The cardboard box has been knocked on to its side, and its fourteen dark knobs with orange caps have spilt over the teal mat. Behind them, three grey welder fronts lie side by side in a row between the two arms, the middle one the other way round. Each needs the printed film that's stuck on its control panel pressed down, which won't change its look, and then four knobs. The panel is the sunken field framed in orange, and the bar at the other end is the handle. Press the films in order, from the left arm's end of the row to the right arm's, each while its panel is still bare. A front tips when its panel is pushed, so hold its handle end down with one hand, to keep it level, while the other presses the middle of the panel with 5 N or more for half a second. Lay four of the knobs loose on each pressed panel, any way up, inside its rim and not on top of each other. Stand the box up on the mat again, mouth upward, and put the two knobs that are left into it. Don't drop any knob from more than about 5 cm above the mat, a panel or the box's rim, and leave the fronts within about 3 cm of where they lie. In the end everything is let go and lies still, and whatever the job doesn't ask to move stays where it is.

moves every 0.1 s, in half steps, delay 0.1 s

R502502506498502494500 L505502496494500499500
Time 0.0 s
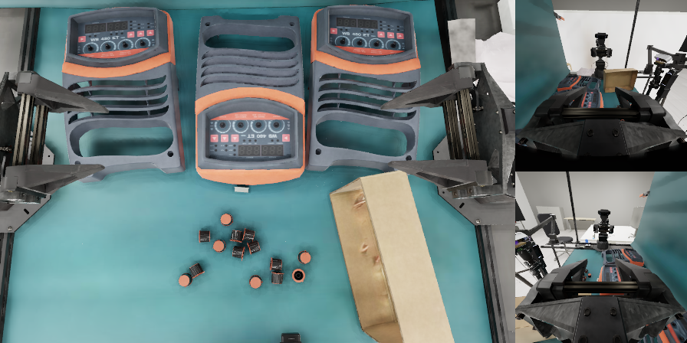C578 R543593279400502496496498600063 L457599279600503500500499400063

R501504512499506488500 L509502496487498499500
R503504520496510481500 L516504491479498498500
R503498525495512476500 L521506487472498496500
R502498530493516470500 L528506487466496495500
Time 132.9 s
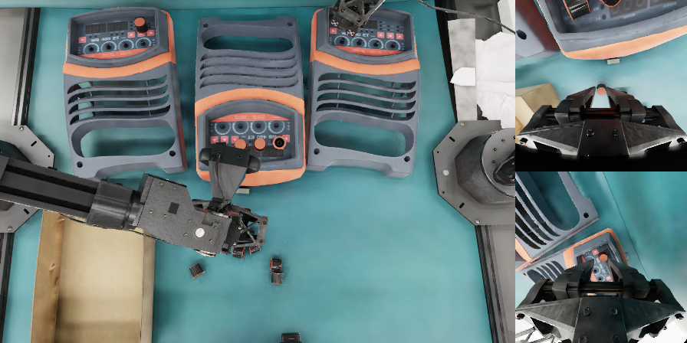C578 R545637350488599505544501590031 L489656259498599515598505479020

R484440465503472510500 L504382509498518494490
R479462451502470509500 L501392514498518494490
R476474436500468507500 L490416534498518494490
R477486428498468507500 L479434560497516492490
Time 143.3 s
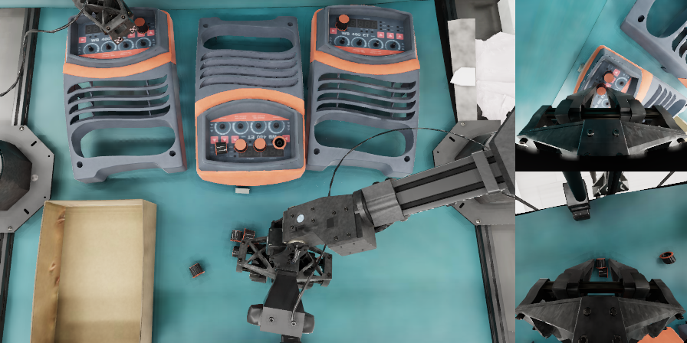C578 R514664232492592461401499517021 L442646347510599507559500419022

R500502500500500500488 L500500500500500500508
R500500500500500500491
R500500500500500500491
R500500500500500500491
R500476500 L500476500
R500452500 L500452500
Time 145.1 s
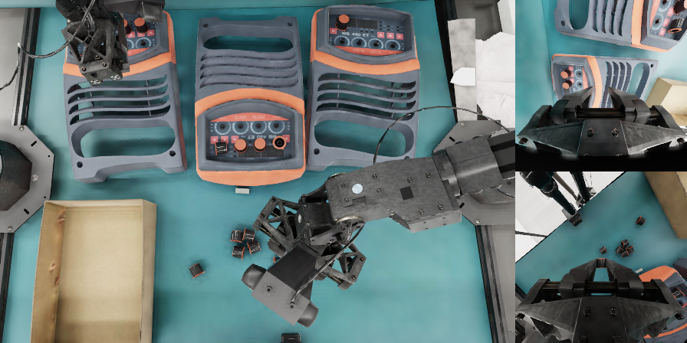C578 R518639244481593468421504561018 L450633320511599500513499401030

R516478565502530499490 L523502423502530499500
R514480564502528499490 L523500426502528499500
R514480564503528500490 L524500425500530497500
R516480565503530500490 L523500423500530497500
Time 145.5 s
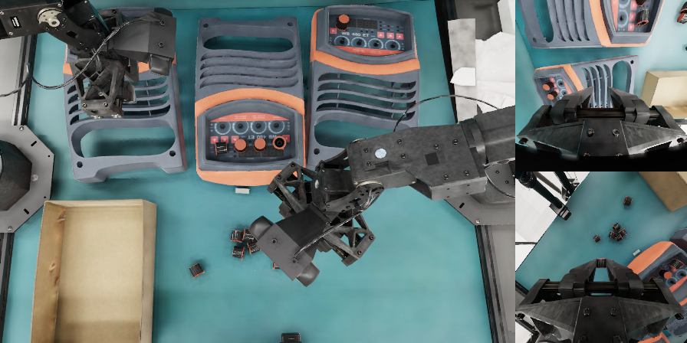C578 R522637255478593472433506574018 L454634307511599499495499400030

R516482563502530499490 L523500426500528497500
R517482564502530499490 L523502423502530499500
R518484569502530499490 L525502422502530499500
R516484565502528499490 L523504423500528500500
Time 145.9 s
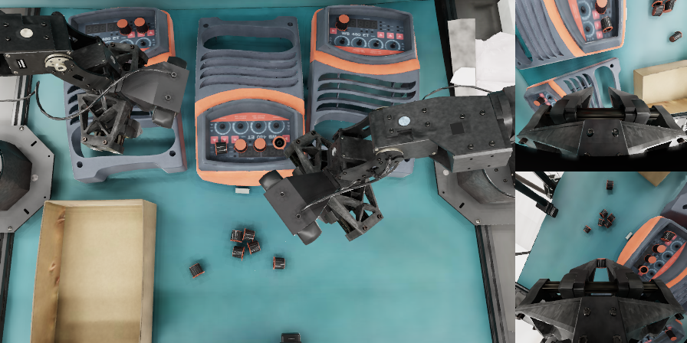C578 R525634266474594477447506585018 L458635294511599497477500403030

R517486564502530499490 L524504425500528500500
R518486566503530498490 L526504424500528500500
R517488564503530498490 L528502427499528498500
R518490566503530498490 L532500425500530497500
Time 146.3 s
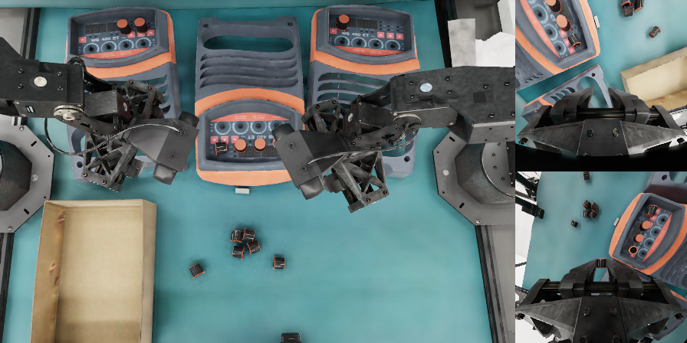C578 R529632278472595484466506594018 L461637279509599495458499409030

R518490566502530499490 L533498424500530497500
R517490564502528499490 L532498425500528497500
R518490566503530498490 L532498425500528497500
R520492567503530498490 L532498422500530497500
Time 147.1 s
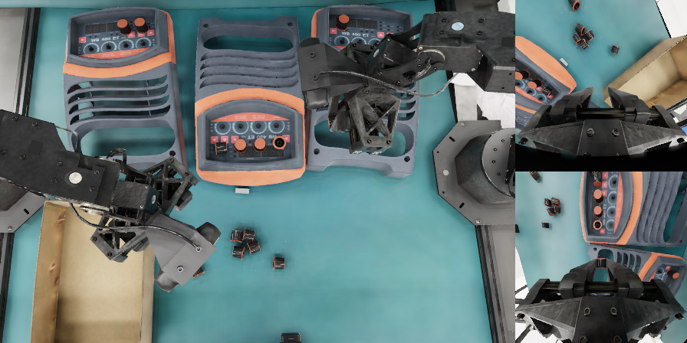C578 R536631299472596494499506600018 L469639255506599492430499429030

R520494567503530498490 L529500422500530497500
R522496573502534496490 L530504419498532497500
R518494566502530499490 L525504432498528497500
R516494570503530498490 L523524443498520497505
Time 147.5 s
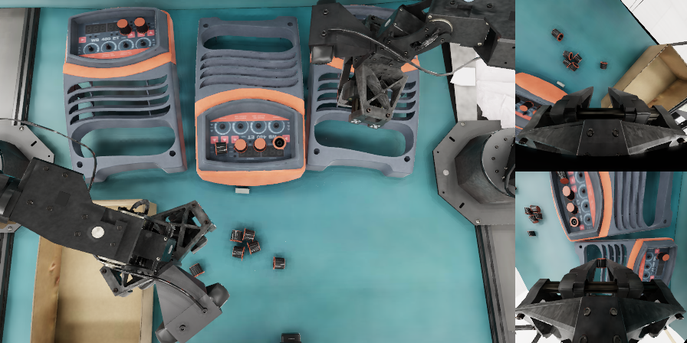C578 R540631310474597499518505598018 L473641242504599491418498443030

R518494576503534498490 L522544452498514497505
R513494565503528498490 L518538464498510497500
R514496569503528498490 L515528477
R514498577503532498490 L512524486
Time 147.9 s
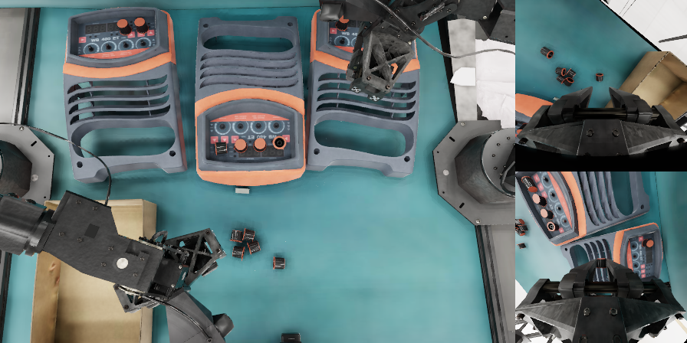C578 R544630320476597504535504594018 L475649237503599490414498449034

R512498568503528498490 L508518491
R515498571503530498490 L504510495
R517498577503532498490 L501502494
R514496569503528498490 L499498496
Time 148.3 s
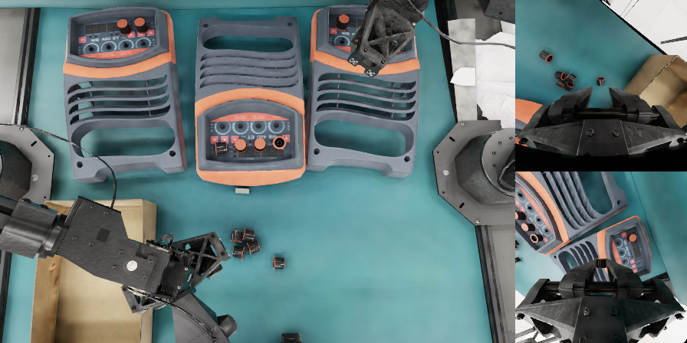C578 R547631331479597509552503585018 L476652236505599490414499449034

R516496573505528496490 L499496496
R513498572504530495490 L499496496
R514496567503528498490 L499496496
R512502561503524498490 L499496496
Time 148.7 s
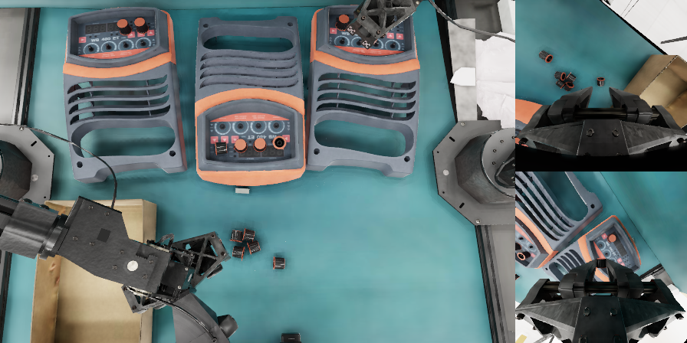C578 R551631342483598513566501575018 L476652236505599490414499449034

R511506552503520498490 L499496496
R508508544503518498490 L500496497
R504506539504516499490 L500496497
R501502532504510499490 L502496499
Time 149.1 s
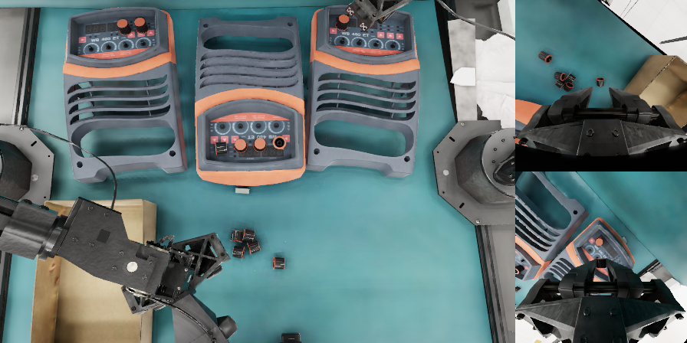C578 R553633348487598515574500567018 L476652236505599489414499449034

R498502524503504500490 L502496499
R497506520 L502496499
R497510517 L502496499
R499512516 L502496499
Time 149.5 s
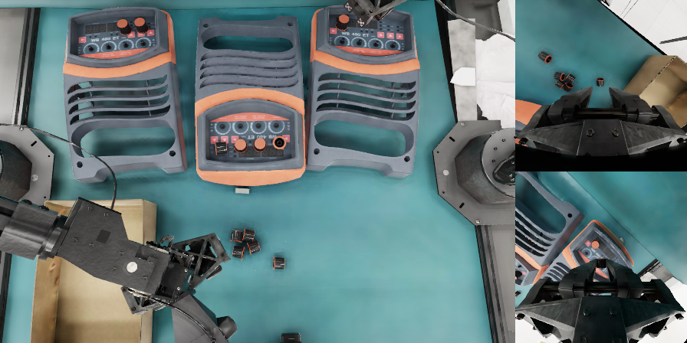C578 R553635350487598515576500565018 L476652236505599489414499449034

R499516513 L502496499
R502514509 L502496499
R502510509 L502496499
R503506508 L502496499
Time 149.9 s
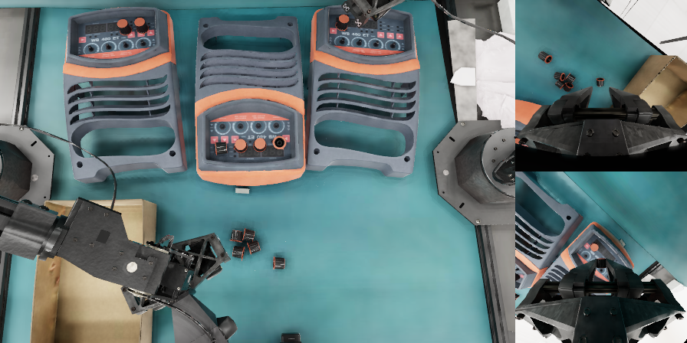C578 R553636350486598516576500565018 L476652236505599489414499449034

R503504508 L502496499
R502502506 L502496499
R501504504
R500502507
R502504506
R502502506
R501502504
R502504506
R502504506
R500502507
R500500507
R502502506
R501502504
R500514507 L501518502
R500526507 L503536500
R502526506 L498542501
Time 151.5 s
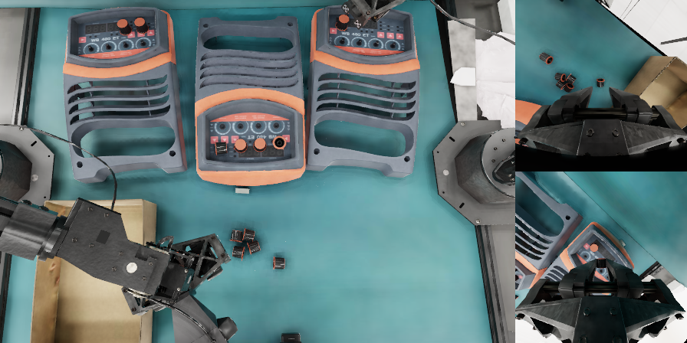C578 R553638350486598516576500565018 L477652235507599488414500449034

R502526506 L494550505
R502524506 L491550504504500505500
R502524506 L491546504504500505500
R502520506 L489540505504500505500
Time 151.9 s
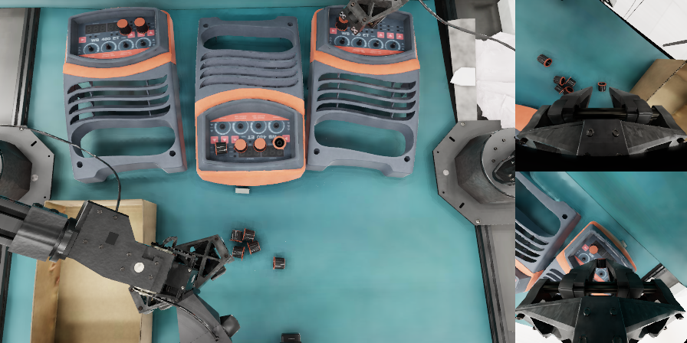C578 R553642351486598516576500565018 L478657235508599489414501449034

R502516506 L489536505502500506500
R502514506 L489536505502500506500
R502514506 L486538505503502508500
R501516504 L488538507504502505500
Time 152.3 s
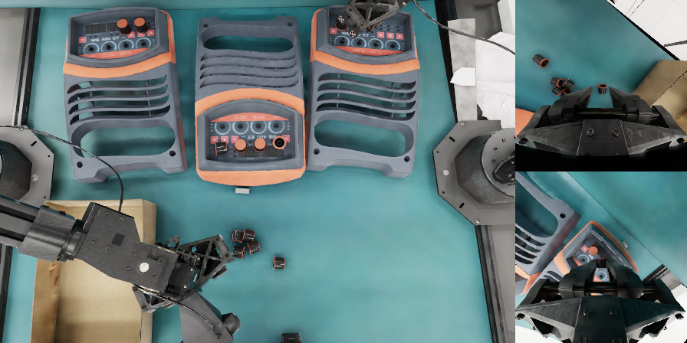C578 R553644351486598516576500565018 L478660235507599488414500448034

R502514506 L488534507
R502510506 L488528507504500505500
R502506506 L488524507503502508500
R501504504 L488522507502502506500
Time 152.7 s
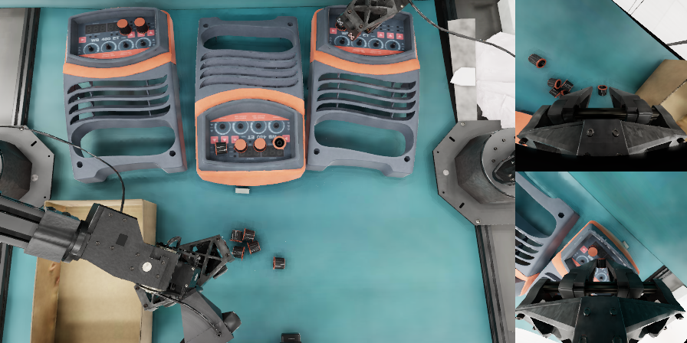C578 R553646351486598516576500565018 L477662235507599489414500448034

R502504506 L489520505502500506500
R502502506 L489518505
R502502506 L489518505
R502502506 L489518505
R502502506 L489518505
R502502506 L490518507
R501502504 L489518505
R501502504 L489518505
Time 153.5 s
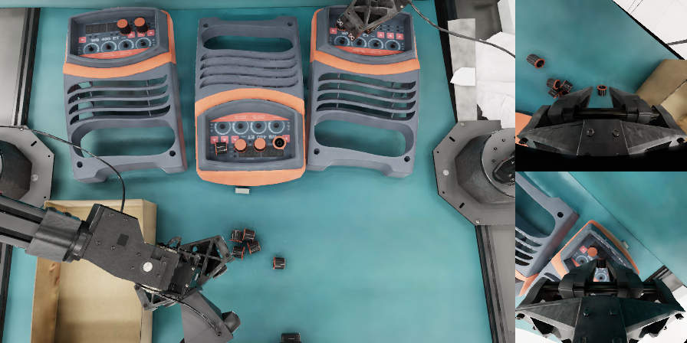C578 R553646351487598516576500565018 L477663235507599489414500449034

L491514504
L491514504
L492514506
L492514506
L491514504
L491514504
L491514504
L492510503
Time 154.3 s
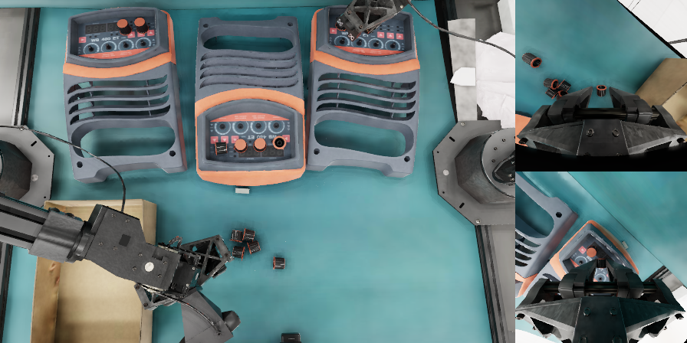C578 R553647351487598516576500565018 L476664235505599489414499449034

L497506502
hold
hold
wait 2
R498496501501500502514 L500500500500500500473
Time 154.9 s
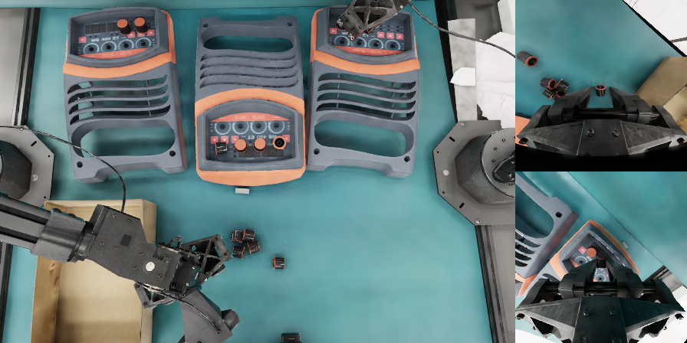C578 R553647351487598516576500565019 L476665236505599490414499449029

R500496503501500502514 L500500500500500500473
R500498500503500500511 L500500500500500500485
L500500500500500500489
L500500500500500500489
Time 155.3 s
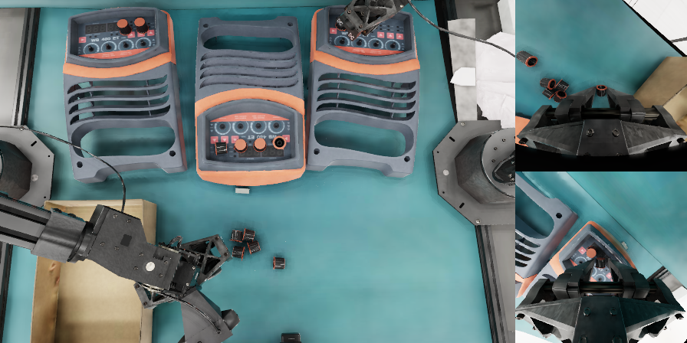C578 R553646352486598517575499566031 L476665236505599489414499449020

L500500500500500500489
R502500496
R502474496 L500474500
R502448496 L500450500
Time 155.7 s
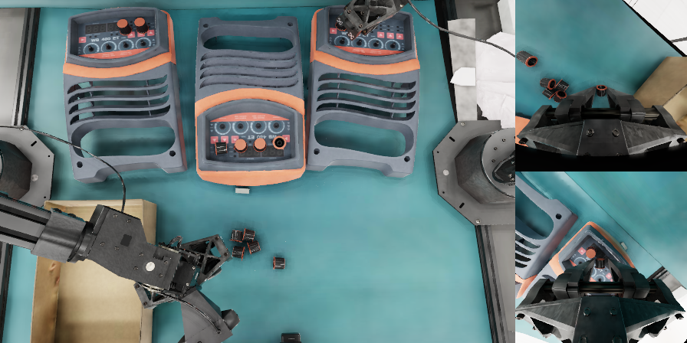C578 R554645351487598516576499565031 L475664236503599490414498449020

R495412489500492500500 L503406500500488497490
R490390480500486500500 L512368496498474494490
R479422454500482500500 L509372506500472493490
R470462432500482500500 L504392512498474494490
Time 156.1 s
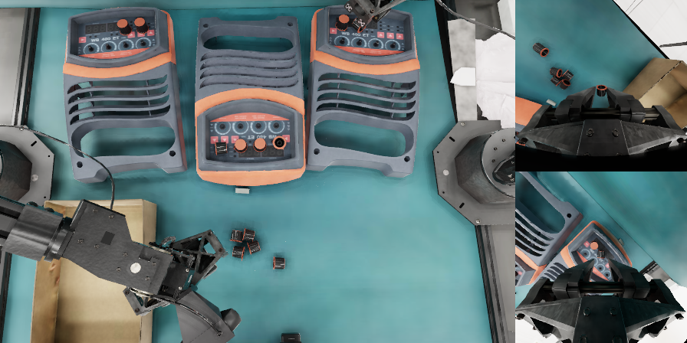C578 R553632348487598516572499569031 L475649237504600492421498439020

R466490420500482500500 L500406517498474494490
R479500438499488498500 L502430513498480494490
R484506437499488498500 L496448535498480494490
R482508431499488498500 L490460557498476494490
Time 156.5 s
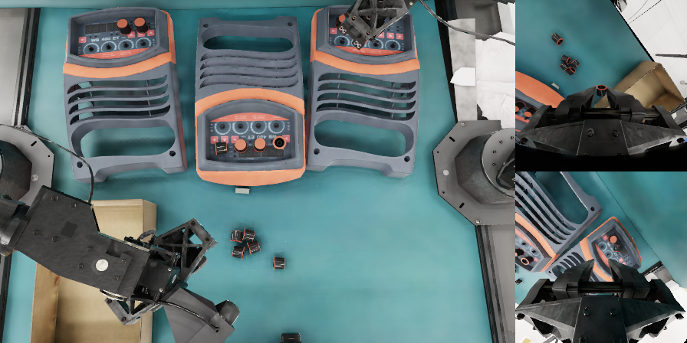C578 R547630335485598514565499576031 L473638240506599492431498428020

R475508419499486498500 L483466575499472496490
R481508437499488498500 L485476558500478497490
R482508439499490498500 L481484559500480497490
R482510431499490498500 L475488568500478497490
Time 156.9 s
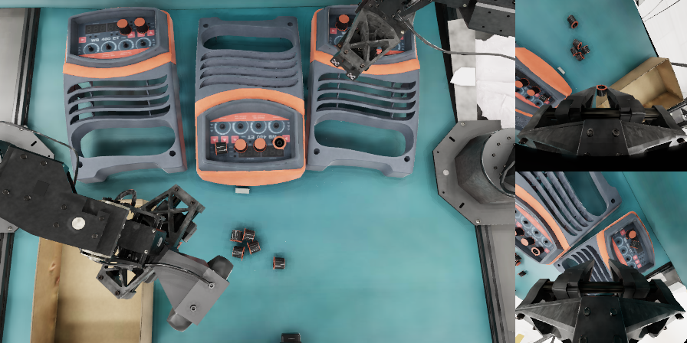C578 R543631325485598513561499579031 L470636249507599493439499421020

R476510421499486498500 L475488581500474497490
R481508437499488498500 L483490562500480497490
R483508440500488497500 L481490561500480497490
R483508433500488497500 L477492567500478497490
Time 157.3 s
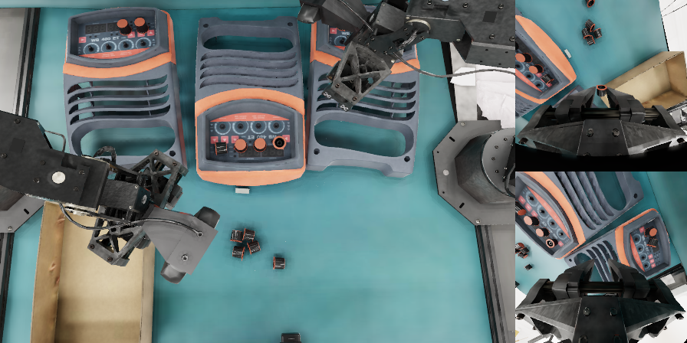C578 R539632314484598512556499583031 L466635260508599494449499414020

R478510419499484496500 L474492579499474498490
R484510437498488497500 L481492561499480498490
R483512440499488496500 L479492560500480497490
R482514434499490496500 L476492565500480497490
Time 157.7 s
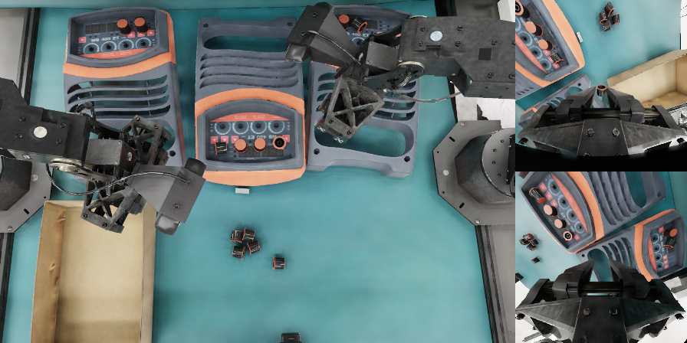C578 R535633302484598510549499587031 L461634271510599495461499408020

R475514422499486496500 L472494577502476499490
R479510438500488497500 L481494561500482500490
R479508441500488497500 L478496561500482500490
R474508435499488498500 L474496566500480500490
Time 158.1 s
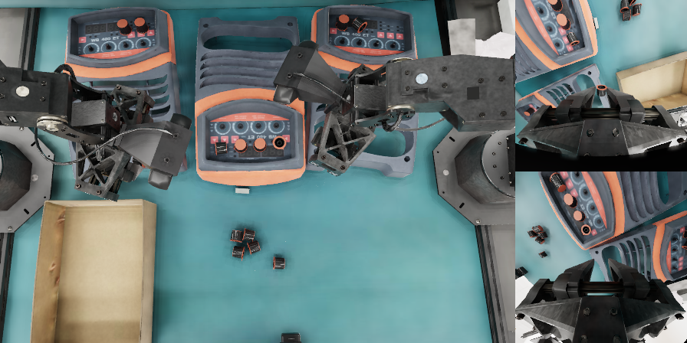C578 R531635289485598508543499590031 L457634284510599497474499403020

R470510422500486497500 L469496580500476500490
R478508439500488497500 L478496561500482500490
R479508441500488497500 L478496558500482500490
R476508436499490498500 L476496565500480500490
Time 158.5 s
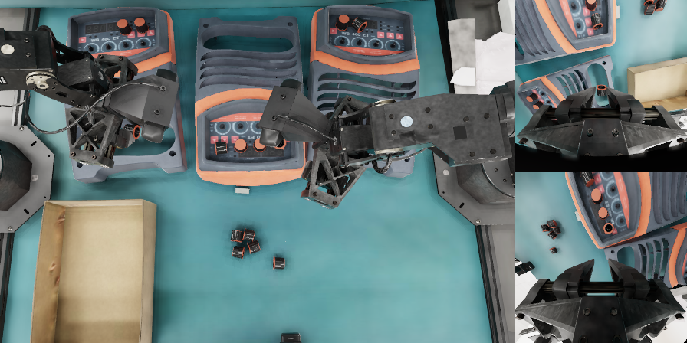C578 R528636279485599507537499593031 L453633294511599498485499401020

R472508421499486498500 L470496577500476500490
R479508438502488499500 L477496559500482500490
R481508440500490497500 L477496559500482500490
R476508433500488497500 L474496563500480500490
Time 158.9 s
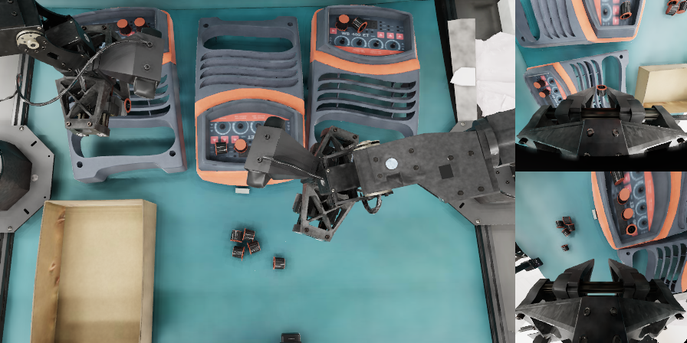C578 R524637268485599506531499595031 L449633304511599499497499400020

R475510422500486497500 L471494578500476500490
R481506437499488498500 L479494560502482499490
R481508440499490498500 L482492560502482499490
R474510435500490500500 L482492570502482499490
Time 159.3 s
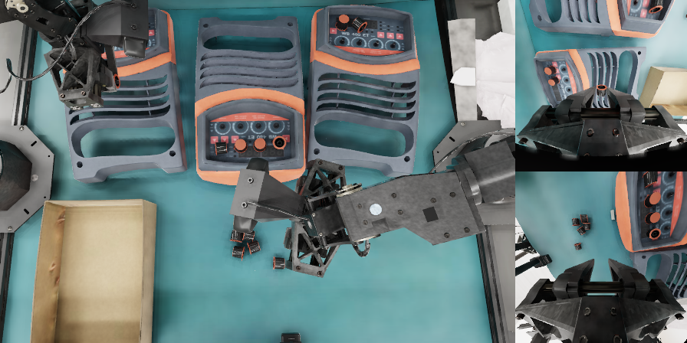C578 R520638257485599504524499597031 L444632315511599500509499400020

R474512420499486498500 L476492582500476500490
R481508437499488498500 L483492565500482500490
R486524451502490499500 L483492565502482499490
R486540458502494499500 L482492570502480499490
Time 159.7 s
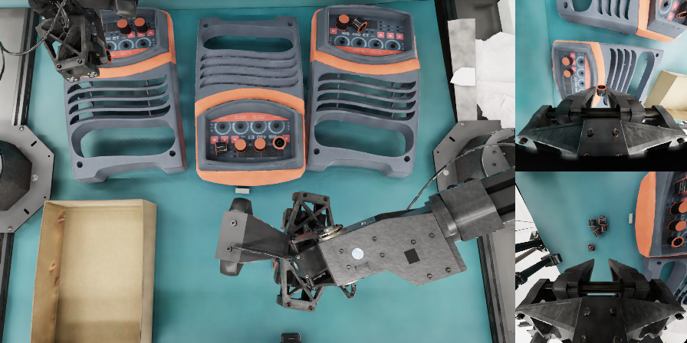C578 R516641246486599503517500599031 L440632326511599501521499402020

R485552456500492500500 L476492582502476499490
R488536464500494500500 L481492566502482499490
R492528479 L485498558500484500490
R496522491 L486502552500486500490
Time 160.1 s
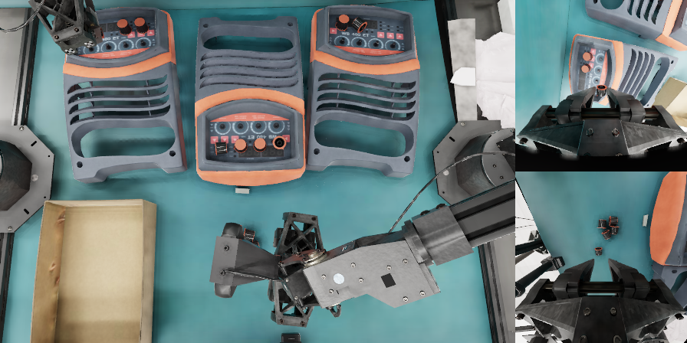C578 R514648240486599503514499599031 L436632337510599503534499406020

R496520495 L486502552502486499490
R499518496 L490502547502486499490
R503518498 L492500540502490499490
R504514499 L497498530502492499490
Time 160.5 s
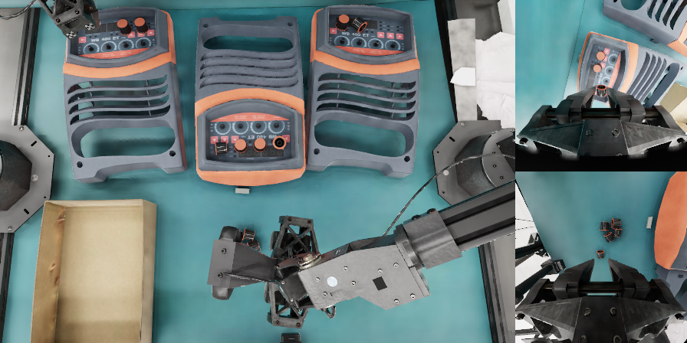C578 R513651240485599502514500599031 L433633343510599503540499409020

R507510500 L499502523
R507508500 L502508516
R507506500 L501512514
R507506500 L498514511
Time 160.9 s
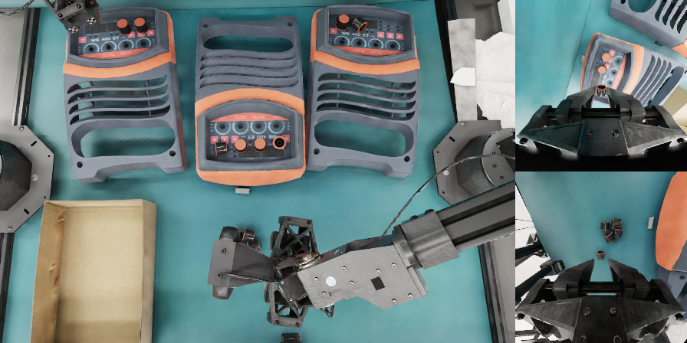C578 R513651240485599502514500599031 L434634345510599504542500409020

R507506500 L499516508
R507506500 L498516507
R507506500 L496512505
R507506500 L496508505
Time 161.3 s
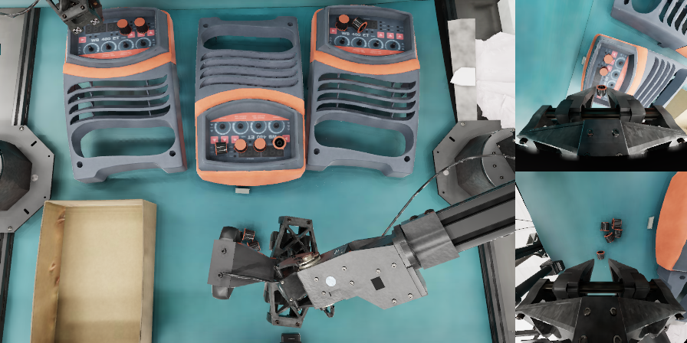C578 R513651240485599502514500599031 L434636346511599505542500409020

R507506500 L496504505
R503502500 L497504502
L497504502
L497504502
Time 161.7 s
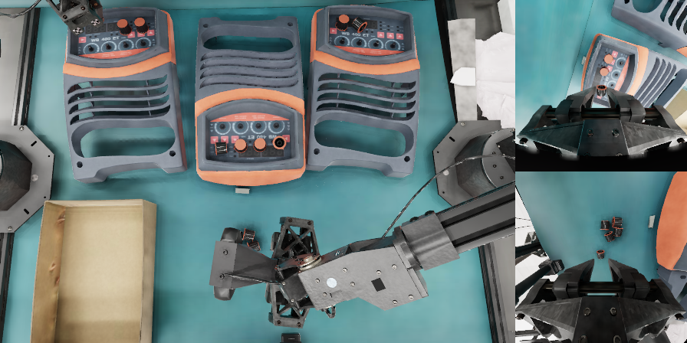C578 R514652240486599503514499599031 L434636346510599504542500409020

L498502504
L498502504
L498502504
L498502504
L498502504
L498502504
L498502504
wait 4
R500516500498494501500 L501514502
R502530499500488500500 L500528503
